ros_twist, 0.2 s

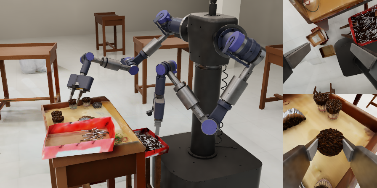R 724 -241 71, 46 48 -75, 72 -69 0, 46. L 390 276 70, 5 -2 -100, -34 -94 0, 89. Camera 978 1679 808, -32 -88 -34, -94 34 0

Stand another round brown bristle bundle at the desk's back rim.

right_twist: {linear: {x: 0.267, y: 0.058, z: 0.002}, angular: {x: 0.02, y: -0.01, z: -0.26}}
right_gripper: {position: 0.000}
left_twist: {linear: {x: 0.000, y: 0.000, z: 0.000}, angular: {x: 0.00, y: 0.00, z: 0.00}}
left_gripper: {position: 0.090}
